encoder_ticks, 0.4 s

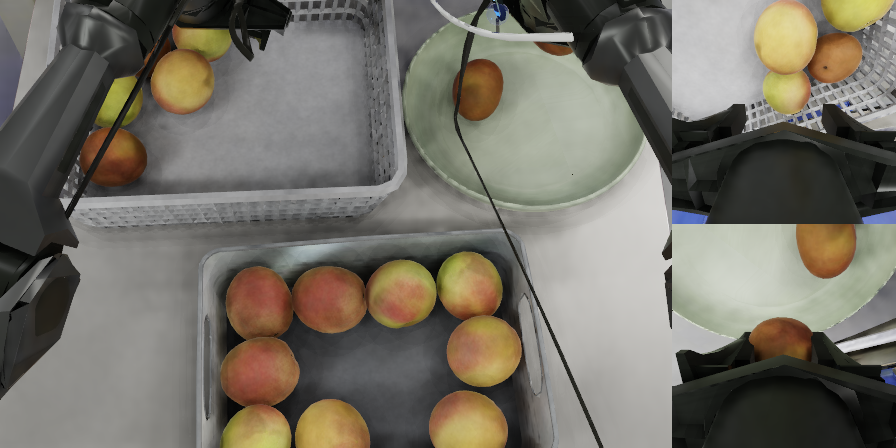R joints 19 133 -125 -21 67 60, 538 -172 85, 44 -19 -88, 54 83 9, 41. L joints -21 139 -135 14 65 -6, 564 136 79, 49 5 -87, 26 95 19, 77. Camera 3 1 726, 47 2 -88, 1 -100 -2
2265,3563,622,1809,2815,2732,41,1811,3625,513,2207,2787,1980,77

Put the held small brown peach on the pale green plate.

2267,3610,612,1806,2826,2745,37,1823,3665,517,2206,2748,1977,76
